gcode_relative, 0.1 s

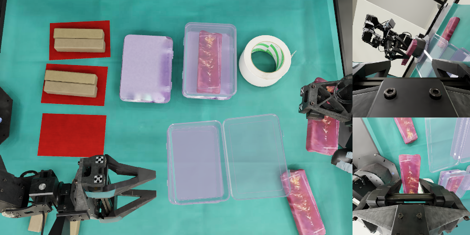R -12 -291 138, 0 -1 -100, 18 98 -1, 54. L -145 42 189, 7 -100 -6, -43 2 -90, 64. Camera -134 10 680, 21 -3 -98, 0 -100 3

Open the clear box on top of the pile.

T1 G91 G1 X-4.8 Y13.4 Z0.1 A0.0 B0.0 C1.4 S40.4
T2 G91 G1 X3.9 Y3.0 Z-5.0 A0.3 B3.5 C0.3 S64.7
